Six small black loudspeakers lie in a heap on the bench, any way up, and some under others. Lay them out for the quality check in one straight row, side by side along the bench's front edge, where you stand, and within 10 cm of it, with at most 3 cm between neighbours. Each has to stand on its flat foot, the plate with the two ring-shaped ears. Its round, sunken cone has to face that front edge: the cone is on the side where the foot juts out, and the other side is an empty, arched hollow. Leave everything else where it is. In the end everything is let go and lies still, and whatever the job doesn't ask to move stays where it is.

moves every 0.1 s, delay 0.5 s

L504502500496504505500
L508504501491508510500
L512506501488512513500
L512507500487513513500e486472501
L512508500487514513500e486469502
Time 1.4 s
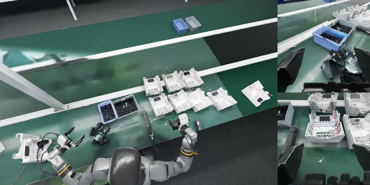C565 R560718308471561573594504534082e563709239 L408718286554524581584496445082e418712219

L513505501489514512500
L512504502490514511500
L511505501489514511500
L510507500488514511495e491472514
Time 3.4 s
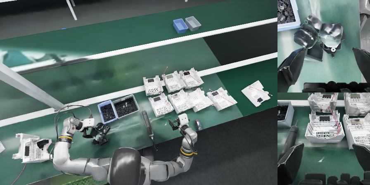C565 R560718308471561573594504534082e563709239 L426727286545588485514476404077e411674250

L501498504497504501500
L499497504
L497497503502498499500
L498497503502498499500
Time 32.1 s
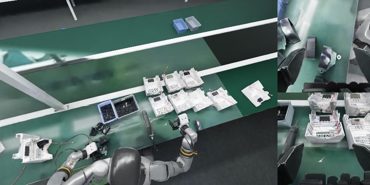C565 R560718308471561573594504534082e563709239 L441737262564571529544497410080e413669220

L502499503505521507500e496507506
L501499503505521507500e497507505
L500500502505520508500
L499500501505520509500
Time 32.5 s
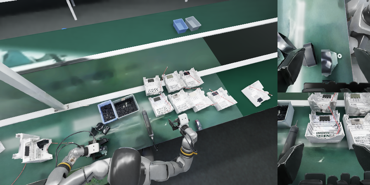C565 R560718308471561573594504534082e563709239 L443737261566573514518502402080e411671223

L499499504506520509500
L499499506506520509500
L498499506506520510500
L497499507507519511500
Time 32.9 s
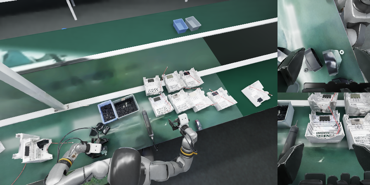C565 R560718308471561573594504534082e563709239 L444737262562578501491508401080e410672226

L496499508507518511500
L496499509507518511500
L495499510507518512500
L495498511508517512500
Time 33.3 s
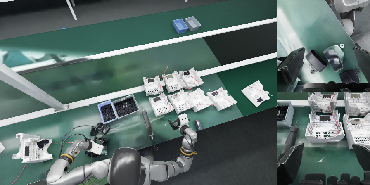C565 R560718308471561573594504534082e563709239 L444737262552585490465511407080e409673230

L495498512509517513500
L494499514509516513500
L494499515509516513500
L494502516510515514500
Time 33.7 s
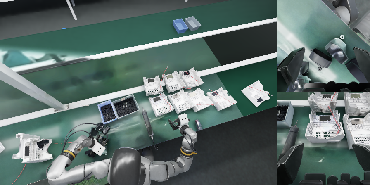C565 R560718308471561573594504534082e563709239 L443738263540591486446511417080e409674233

L494504516510514514500
L496503512508509509500
L497503511506506506500
L498504509505504505500
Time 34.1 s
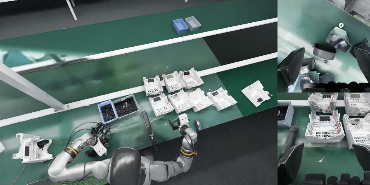C565 R560718308471561573594504534082e563709239 L441738267521597487426507433080e409674238

L498505509505504505500
L498506507504503504500
L498506507504504504500
L498507507504504504500
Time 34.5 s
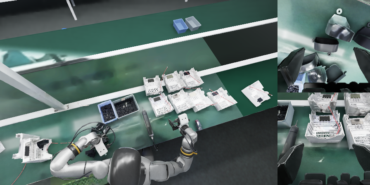C565 R560718308471561573594504534082e563709239 L440740270507599492417502445080e409675242

L499504506504502503500
L500501505503500501500
L500499503
L500499503
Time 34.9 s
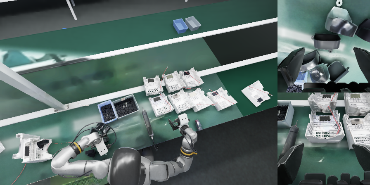C565 R560718308471561573594504534082e563709239 L439742271501600496414499450080e409675244

L500499503
L501499503
L501499502
L500499502
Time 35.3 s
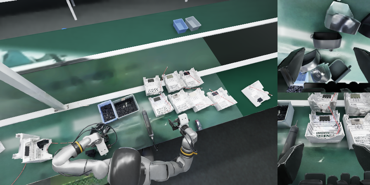C565 R560718308471561573594504534082e563709239 L439743272499600498413498452080e410675245

hold
hold
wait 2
L500511501
L500522501501499499500
